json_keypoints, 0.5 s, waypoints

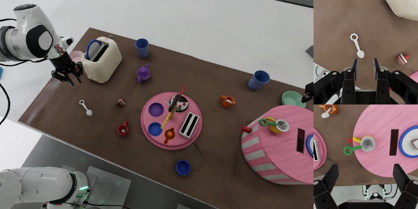R 532 -380 387, 4 3 -100, -9 -100 -3, 88. L 433 528 172, -13 -14 -98, 71 -70 0, 32. Camera 151 -4 859, 40 16 -90, 36 -93 -1
{"right": {"points": [527.3, -383.3, 507.1, 536.8, -326.3, 389.0, 527.6, -433.5, 385.5]}, "left": {"points": [449.1, 545.1, 290.1, 451.7, 509.7, 172.5, 414.4, 546.6, 172.3]}}

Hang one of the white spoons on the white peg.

{"left": {"points": [400.8, 565.4, 186.1, 408.8, 525.0, 70.4, 363.0, 550.1, 70.2]}}
